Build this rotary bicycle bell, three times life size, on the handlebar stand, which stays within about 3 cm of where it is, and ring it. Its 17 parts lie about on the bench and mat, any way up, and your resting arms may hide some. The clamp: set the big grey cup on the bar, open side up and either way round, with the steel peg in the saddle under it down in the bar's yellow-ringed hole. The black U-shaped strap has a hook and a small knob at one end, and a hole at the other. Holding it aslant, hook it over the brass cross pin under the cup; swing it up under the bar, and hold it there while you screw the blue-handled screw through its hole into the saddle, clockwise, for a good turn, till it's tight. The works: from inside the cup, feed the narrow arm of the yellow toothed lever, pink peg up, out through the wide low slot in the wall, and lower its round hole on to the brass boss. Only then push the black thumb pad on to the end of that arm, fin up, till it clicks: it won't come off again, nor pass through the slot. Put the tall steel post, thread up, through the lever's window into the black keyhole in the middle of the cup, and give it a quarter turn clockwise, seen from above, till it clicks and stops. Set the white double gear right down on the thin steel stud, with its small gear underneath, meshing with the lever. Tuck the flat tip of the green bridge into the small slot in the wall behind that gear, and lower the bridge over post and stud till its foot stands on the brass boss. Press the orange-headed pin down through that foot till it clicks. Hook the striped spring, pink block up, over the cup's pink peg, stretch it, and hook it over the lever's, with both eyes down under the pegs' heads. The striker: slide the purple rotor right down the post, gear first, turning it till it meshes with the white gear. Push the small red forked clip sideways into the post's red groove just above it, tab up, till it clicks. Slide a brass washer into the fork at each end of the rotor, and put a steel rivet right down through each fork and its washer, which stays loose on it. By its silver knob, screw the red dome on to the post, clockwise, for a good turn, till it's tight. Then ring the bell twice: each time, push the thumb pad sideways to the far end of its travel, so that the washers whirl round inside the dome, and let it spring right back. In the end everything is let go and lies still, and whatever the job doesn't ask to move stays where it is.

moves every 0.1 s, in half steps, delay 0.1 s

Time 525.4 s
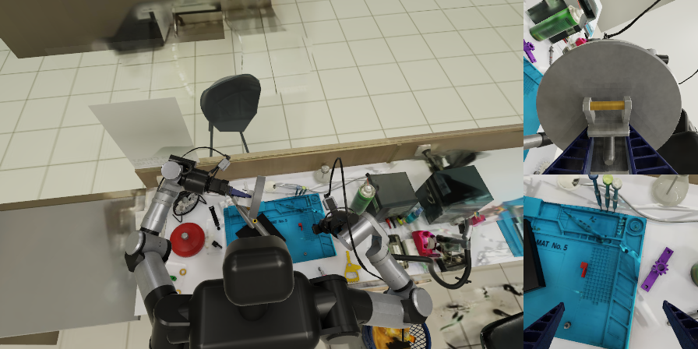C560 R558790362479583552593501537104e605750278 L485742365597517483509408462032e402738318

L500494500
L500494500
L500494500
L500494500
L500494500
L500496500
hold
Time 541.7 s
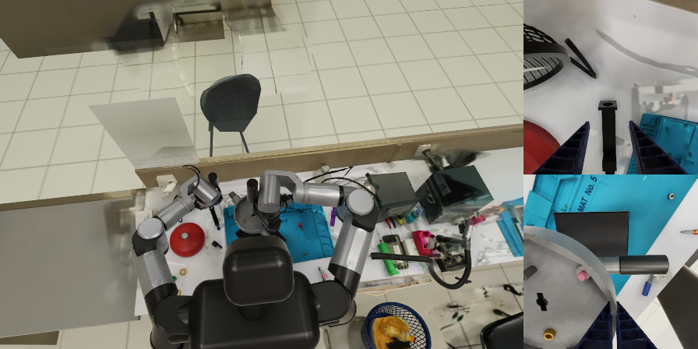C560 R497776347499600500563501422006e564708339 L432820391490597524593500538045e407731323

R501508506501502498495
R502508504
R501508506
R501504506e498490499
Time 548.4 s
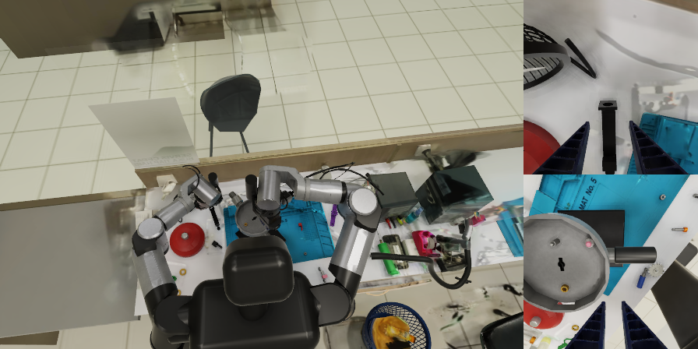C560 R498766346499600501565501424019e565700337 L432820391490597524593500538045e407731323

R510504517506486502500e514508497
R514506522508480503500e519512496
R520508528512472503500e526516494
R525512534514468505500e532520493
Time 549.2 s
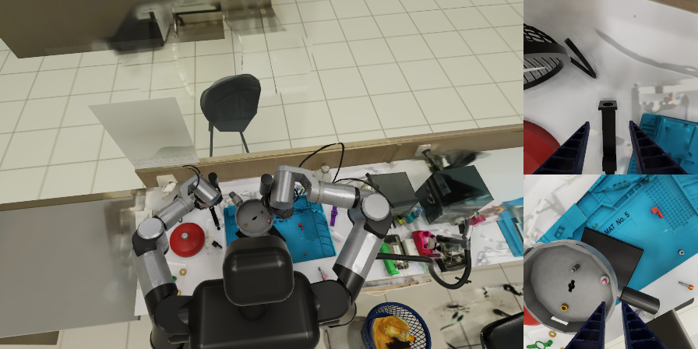C560 R509769361493598520591514462019e576707334 L432820391490597524593500538045e407731323

R544508542522462493500e537520482
R545506540521462490500e535518480
R546504539520464489500e532516481
R546502536518468488500e531514480
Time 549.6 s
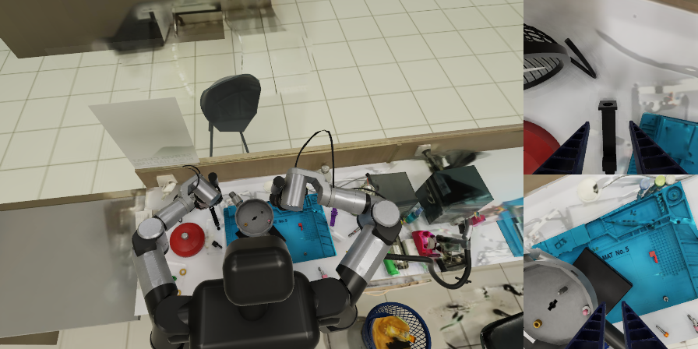C560 R519770370493594533599510491019e583710330 L432820391490597524593500538045e407731323

R540502530516470487500e527512482
R536500525513474487500e523510484
R531500519511480491500e520506485
R523498516507486493500e515504489
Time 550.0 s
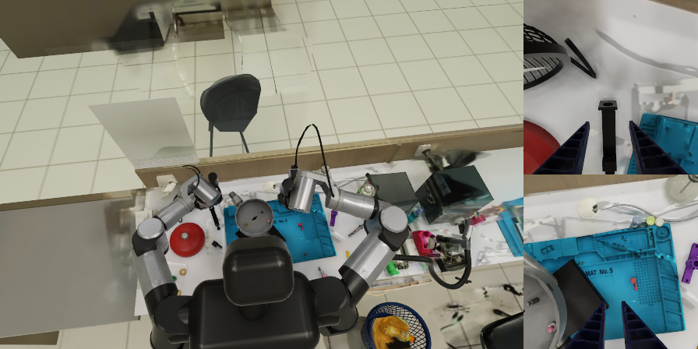C560 R525770374494591540600503507019e587712328 L432820391490597524593500538045e407731323

R513500509503490495500e507504493
R505498503e504502498
hold
hold
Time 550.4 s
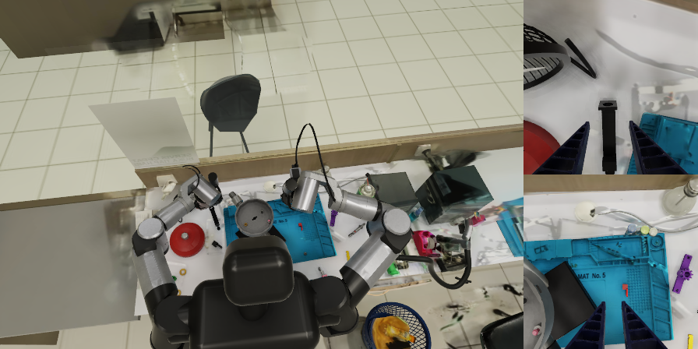C560 R527770376495591542599501512019e589712326 L432820391490597524593500538045e408732323

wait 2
L498518503
L495532504
L492538502
L492532502
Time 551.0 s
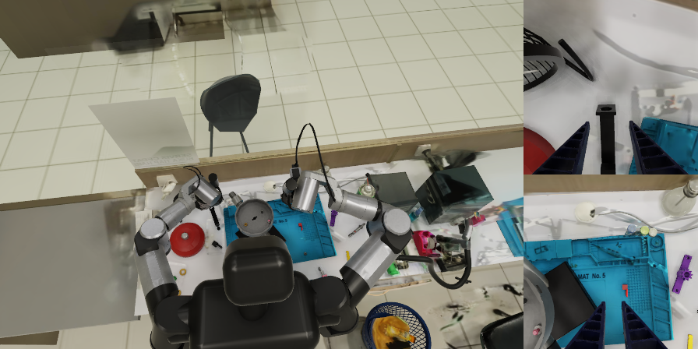C560 R527770376495591542599501512019e589712326 L431824392490597524593500537045e409734323

L494524501
L494520501
L496516502
L496516502
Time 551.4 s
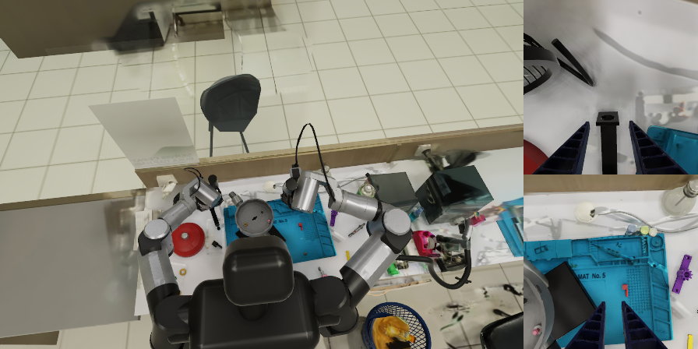C560 R527770376495591542599501512019e589712326 L431828393490597524593500538045e411736323

L496516502
L494516501
L494514501
L496510499
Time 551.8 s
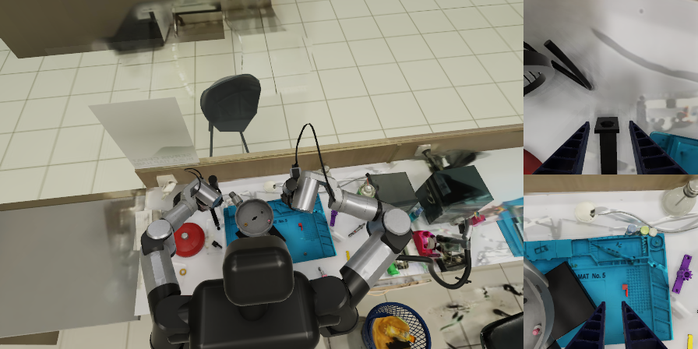C560 R527770375495591542599501512019e589712326 L431830393490597524593500538045e412737323

L498506499
L498504499
hold
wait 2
L498502499498500499460
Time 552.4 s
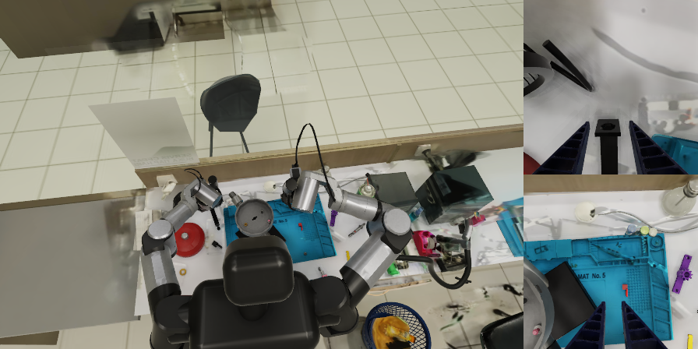C560 R527770375495591542599501512019e589712326 L431831393490597524593500538045e412738323

L498500499498500499460
L500500500501498498470
L501500498501498498478
L501500498500500500478
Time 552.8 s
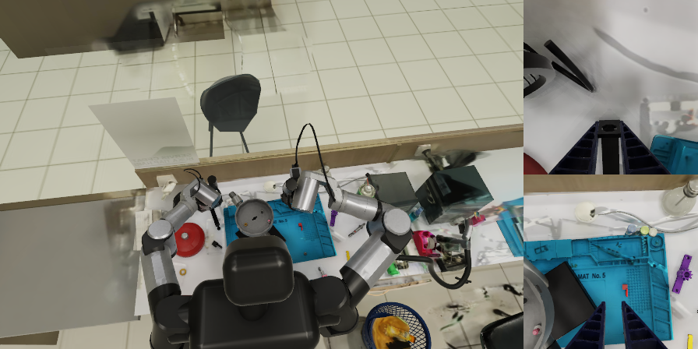C560 R527770375495591542599501512019e589712326 L430831393490597524592500538024e412738323

L501500498500500500478
hold
hold
hold
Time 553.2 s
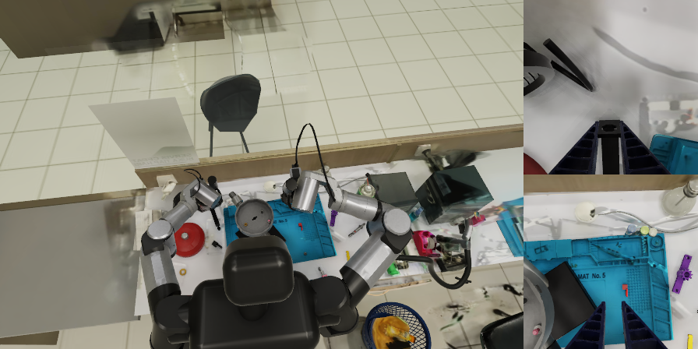C560 R527770375495591542599501512019e589712326 L431831393490597524593500538024e411736323

hold
L500460500498496499490
L498420499498490499490
L504408505501478496490
L508428498498468492490
L505442493497462491490
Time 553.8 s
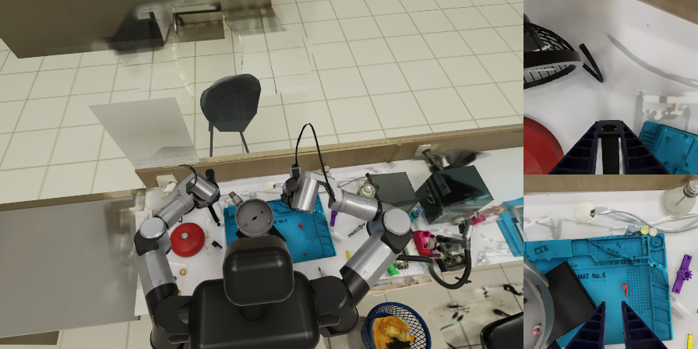C560 R527770375495591542599501512019e589712326 L430817391489597520585499552024e408731323

L501446496498462492490
L503450495498462492490
L503450495498462492490
L503448495498462492490
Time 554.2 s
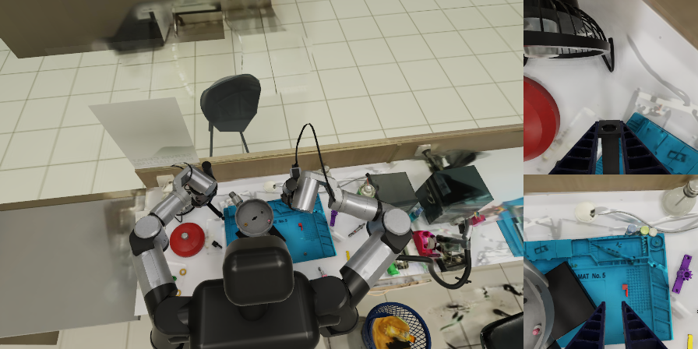C560 R527770375495591542599501512019e589712326 L430807390490598515566495575024e407726324

L503448495498464492490
L503448495497464491490
L503448495497462491490
L501448496498460492490
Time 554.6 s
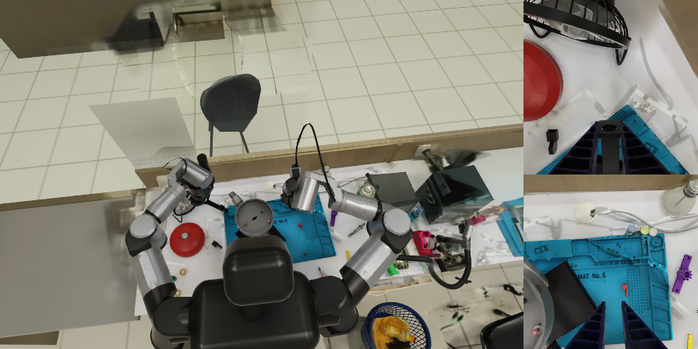C560 R527770375495591542599501512019e589712326 L430796388493599509538494592024e406721324

L501448496498462492490
L503448495498462492490
L503448495498462492490
L501448496498462492490
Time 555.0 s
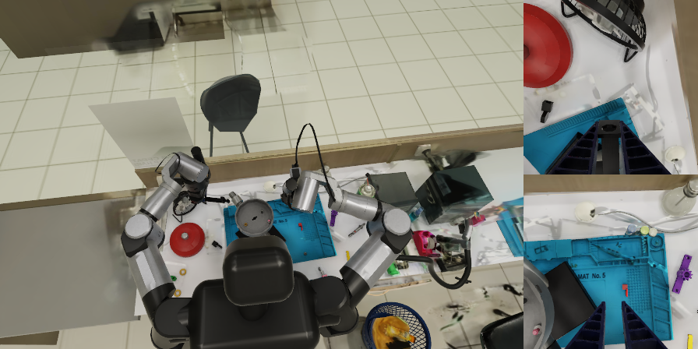C560 R527770375495591542599501512019e589712326 L430788386495600506514495599024e405718323

L501448496497462491490
L502450494497462491490
L502450494498462492490
L501468498499478494490
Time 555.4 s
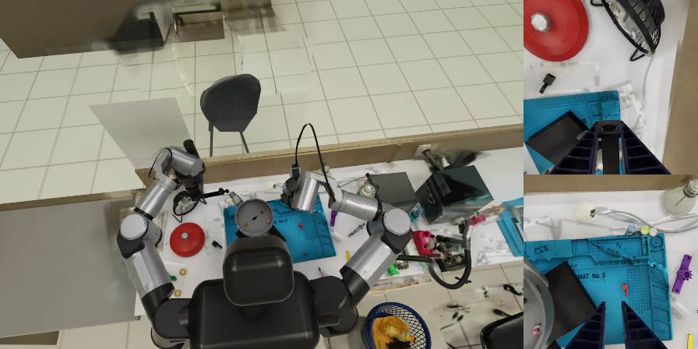C560 R527770375495591542599501512019e589712326 L430778384500600503483497599024e404714323

L503486502
L504496501
L504496501
L504496501
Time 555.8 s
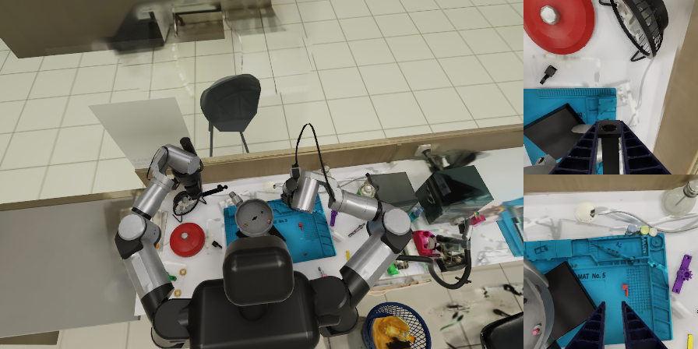C560 R527770375495591542599501512019e589712326 L430777385501600503482497598024e404713322

L504496501
L504496501
L504496501
L504496501
L503498499
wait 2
R492504504504496501500e499504502
R469510520509488504500e494514505
R439516536517474507500e487526513
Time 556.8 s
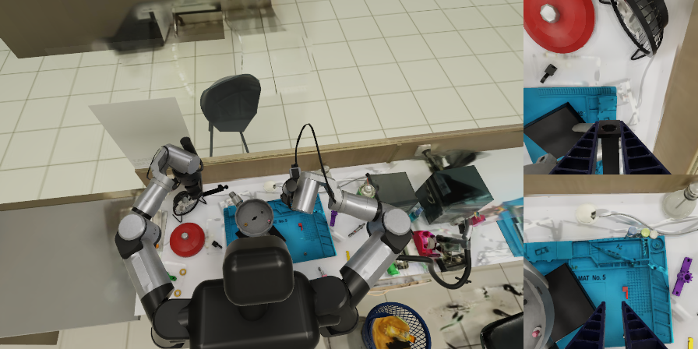C560 R524771377492589545599501516019e588714327 L430777385501600503482497598024e404713322

R411520546523462509500e479538517
R387518544529454510500e475548519
R368512541535448512500e470554519
R357504528540444513500e468558515
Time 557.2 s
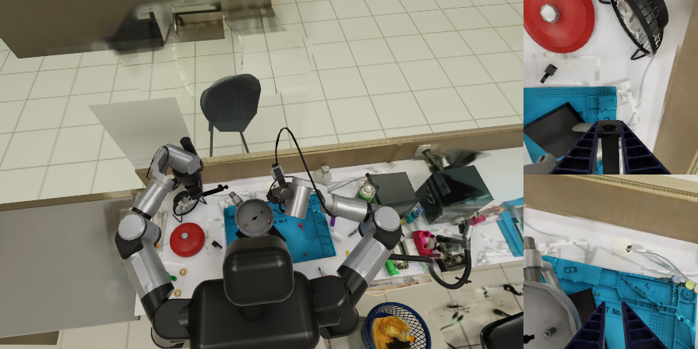C560 R498773389465573559585499552019e583724330 L430777385501600503482497598024e404713322

R355496510543444512500e468562512
R359486493543446512500e468560507
R372480478540452513500e471554504
R394478474535462509500e473546501
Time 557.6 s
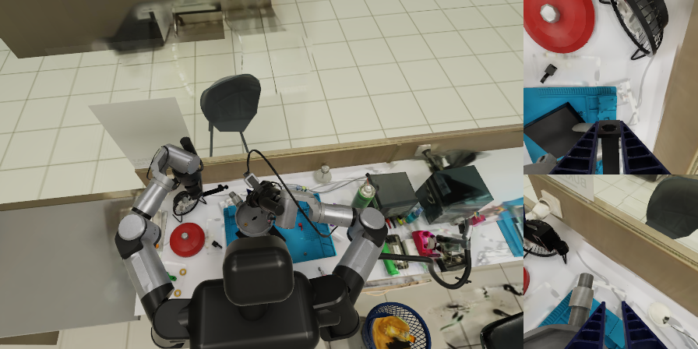C560 R473769389440552561564487575019e577734332 L430777385501600503482497598024e404713322

R422482473527470506500e478536500
R452488482515482506500e489522498
R483498493505494503500e497510498
R495500497
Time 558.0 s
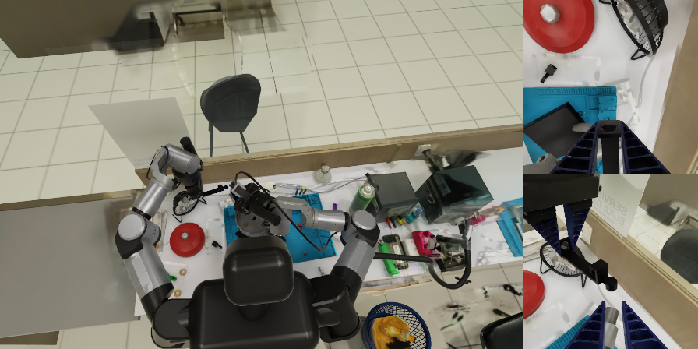C560 R462766385430542557554479582019e574739332 L430777385501600503482497598024e404713322

hold
hold
hold
R498500499500500500513
R498500499500500500513
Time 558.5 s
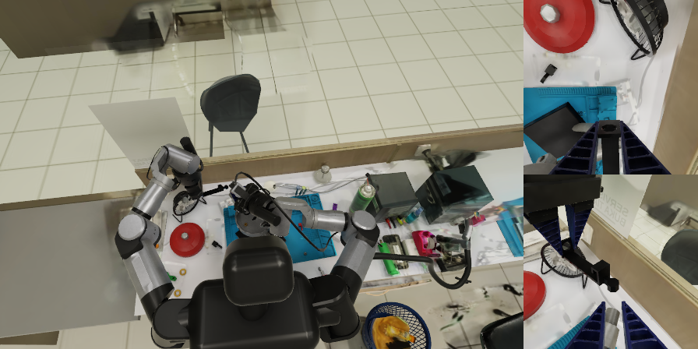C560 R462766385430542557554478582027e574739332 L430777385501600503482497598024e404713322

R500500500500500500508
hold
hold
hold
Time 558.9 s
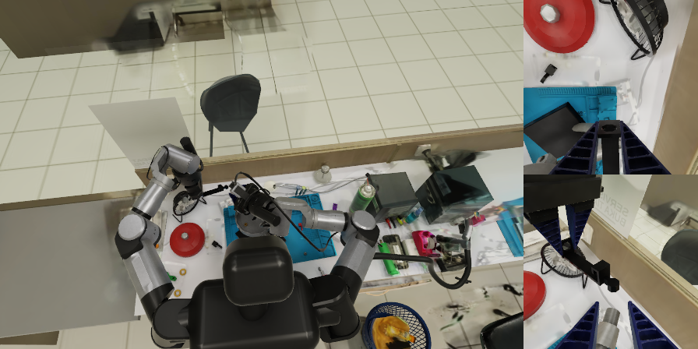C560 R462767385430542557554479582032e572740333 L430777385501600503482497598024e404713322

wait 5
R488506511e487504505
R464520531e462512513
R458524537e455512516
R480514523e476506507
R497502508
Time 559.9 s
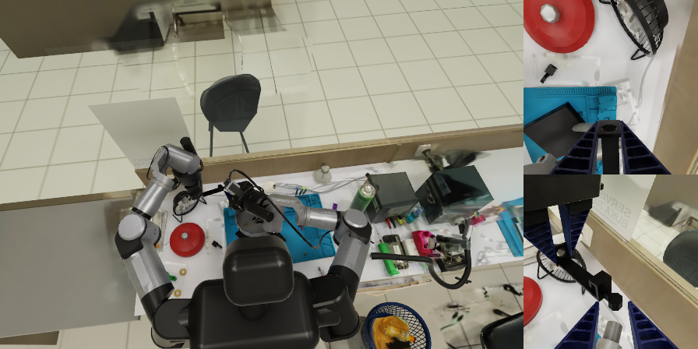C560 R456770390430542557554479582032e568741334 L430777385501600503482497598024e404713322

hold
hold
hold
R499500502500500500468
R499500502500500500468
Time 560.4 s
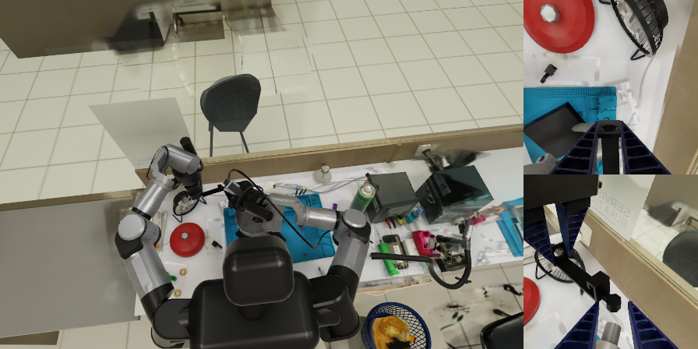C560 R456770390430542557554479582019e568741334 L430777385501600503482497598024e404713322

R500500500500500500482
R500500500500500500486
R500500500500500500486
R500500500500500500486
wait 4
L500500500500500500514
L500500500500500500514
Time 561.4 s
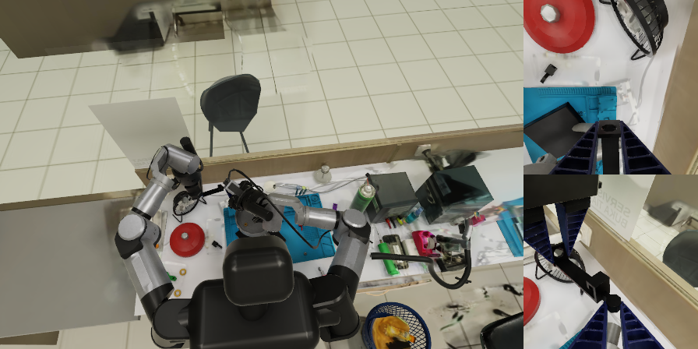C560 R456770390430542557554478582015e568741334 L430777385501600503482497598030e404713322

L500500500500500500512
hold
hold
hold
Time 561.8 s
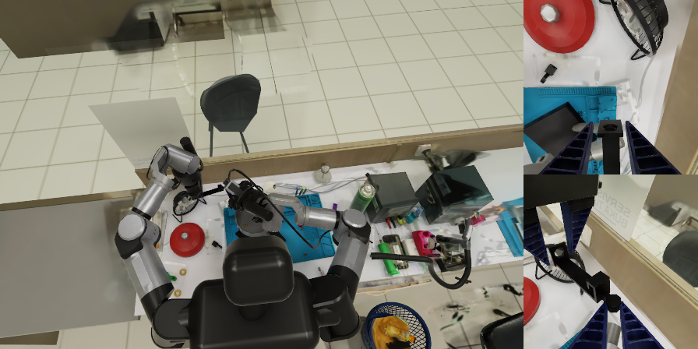C560 R456770390430542557554478582015e568741334 L430776384501600503482498598037e403711322

hold
L500460500
L499422497
L501426477503508499500
L497456447502516501500
L497480452499514502500e462470471
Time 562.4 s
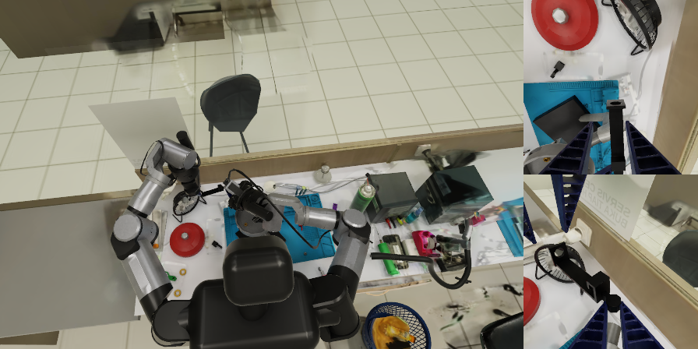C560 R456770390430542557554478582015e568741334 L430764378502600503489497599037e400706319

L501498450499514502500e463472470
L496506439501518503500
L498510426499522502500
L499510451499516502500
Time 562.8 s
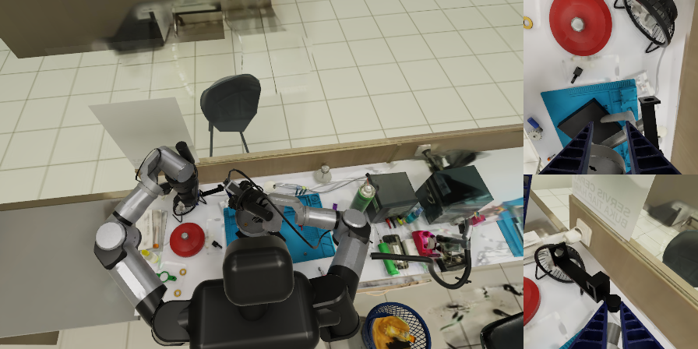C560 R456770390430542557554478582015e568741334 L430764367501600502501498600037e392703313

L499522458499516502500
L501538450499520502500e471494471
L497548440497522501500e469496467
L497532462499516502500
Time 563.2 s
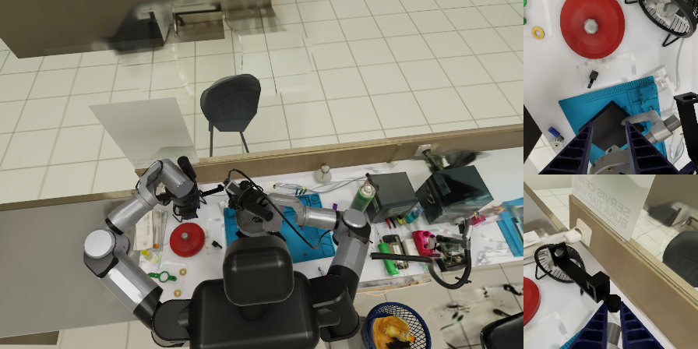C560 R456770390430542557554478582015e568741334 L430770357501600502514498599037e386704308

L498540467497514501500
L499554466499518502500
L494562459499518502500
L496544471497514501500
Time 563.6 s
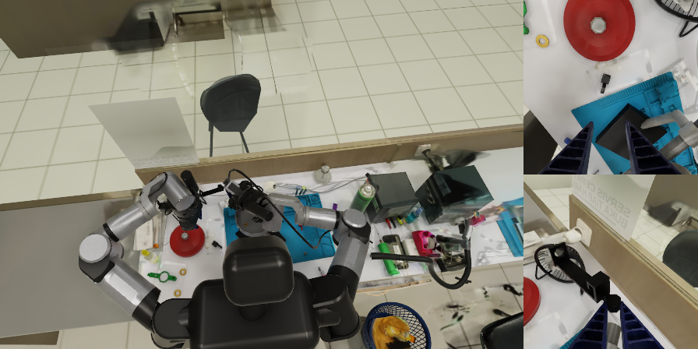C560 R456770390430542557554478582015e568741334 L431780351501600502526498596037e383705305

L497538476497512501500
L499536480499510502500
L497534479499508502500
L497528486500508500500
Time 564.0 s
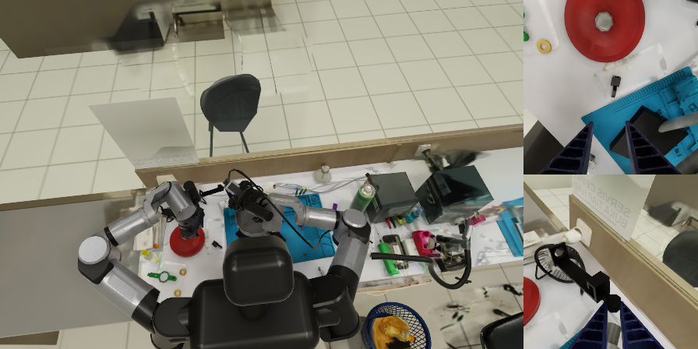C560 R456770390430542557554478582015e568741334 L431787346500600500534499594037e381708303

L496522488500506500500
L496518488499504502500
L497516491
L497514493500504500500
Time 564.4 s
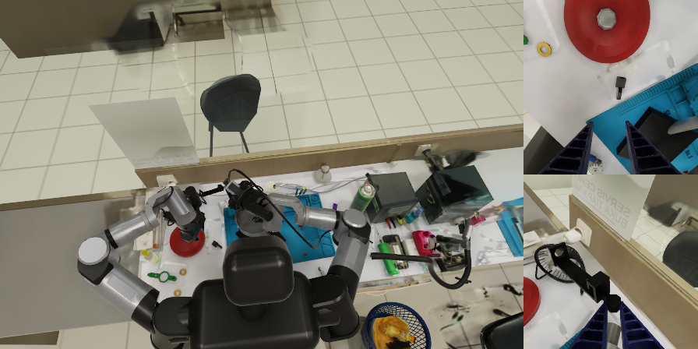C560 R456770390430542557554478582015e568741334 L430790344500600500538500593037e380709302

L499514494
L497514493499504502500
L497512493
L499508494
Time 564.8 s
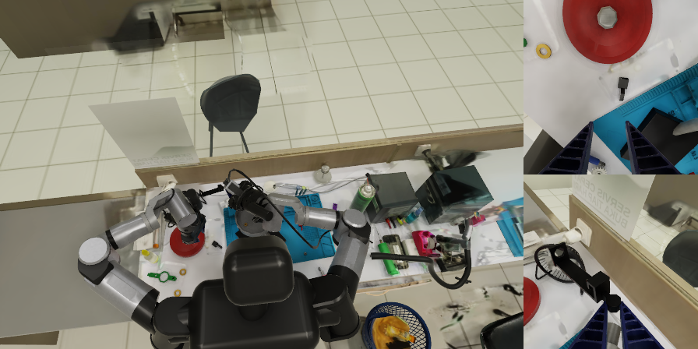C560 R456770390430542557554478582015e568741334 L430792343500600500540500592037e380710302

L498504496
hold
hold
L497502501
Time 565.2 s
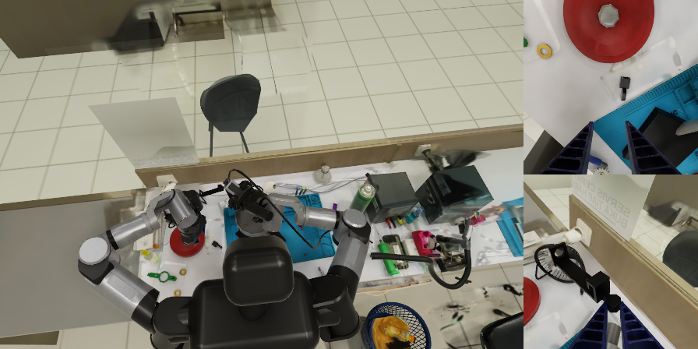C560 R456770390430542557554479582015e570742333 L430793343500600500540500592037e380710302

L497502501
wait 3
R510500507499502502490e509500497
R540504527501506506490e532504485
R584510550502512511490e561506467
R625520561502518511490e584504451
R654524562505520511490e597498436
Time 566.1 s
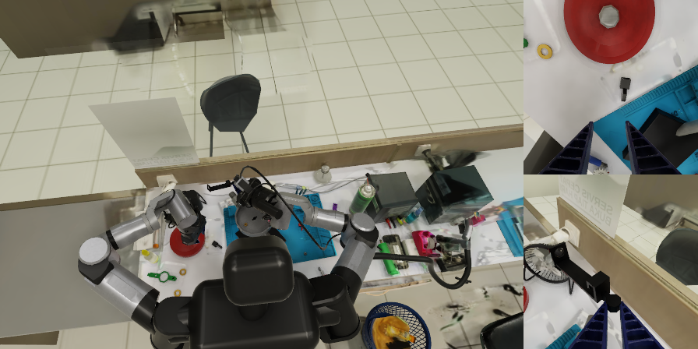C560 R471771398431536563561481577015e579741327 L430793343500600500540500592037e380710302

R670524549507518507490e600488425
R675528528509514501490e595474417
R664524505508510496490e584462419
R642524488505504493490e568456425
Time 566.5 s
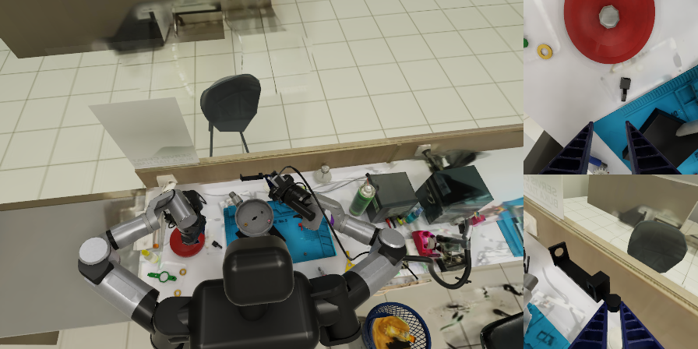C560 R506776405438531572569478569015e597737313 L430793343500600500540500592037e380710302

R612518477505498493490e553454437
R582516476503498492490e534460453
R548510482500498493490e519474472
R516502491e507490490
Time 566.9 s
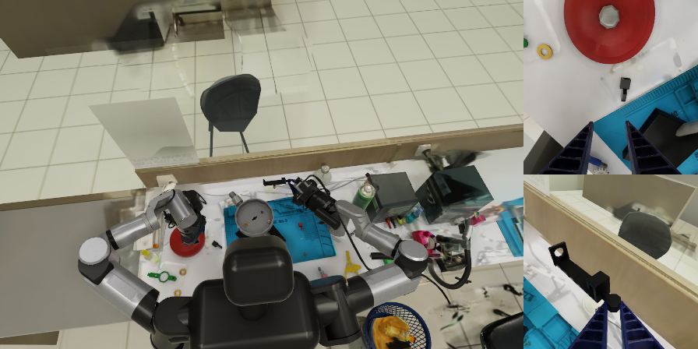C560 R524779401438533572566473570015e606730303 L430793343500600500540500592037e380710302

hold
hold
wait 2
R498502499500498500490e499498502
R491510496500492500490e498492511
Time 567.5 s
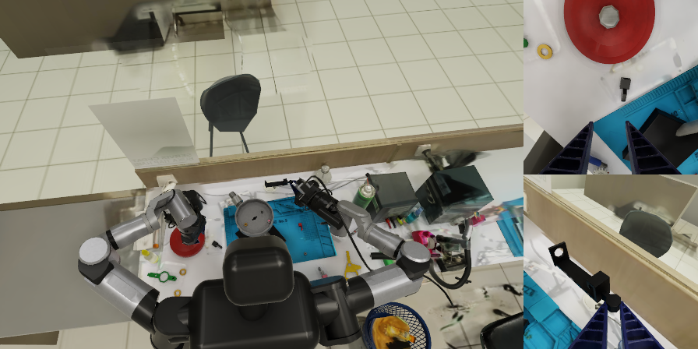C560 R524779400437532571566473570014e606729303 L430793343500600500540500592037e380710302

R483522493499484497490e493484522
R483530489498478492490e490476529
R493534488498476489490e490470529
R505532489498478489490e489468526
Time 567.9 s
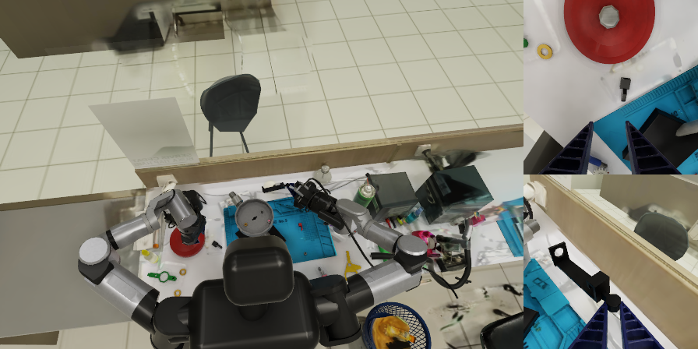C560 R520784398429536561553471580015e605725306 L430793343500600500540500592037e380710302

R517528490498480489490e490468522
R520522492500484490490e491472516
R517514497500492493490e496482509
R507506500e498492503
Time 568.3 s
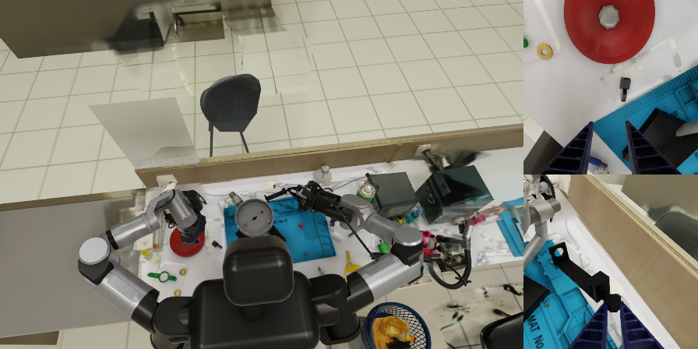C560 R523789396425541552542469585015e603720310 L430793343500600500540500592037e380710302

hold
hold
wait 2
R491508496499490497490e492500512
R477532484498470492490e476502535
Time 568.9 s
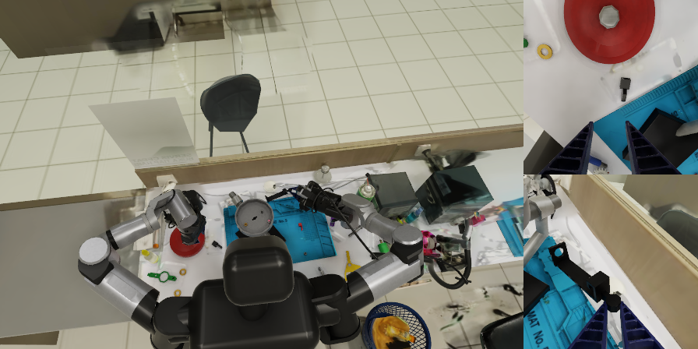C560 R521791395422542547536469588015e601720313 L430793343500600500540500592037e380710302

R479556471495454482490e461502553
R496554473495462479490e465498544
R506526492498484489490e484496520
R502506501
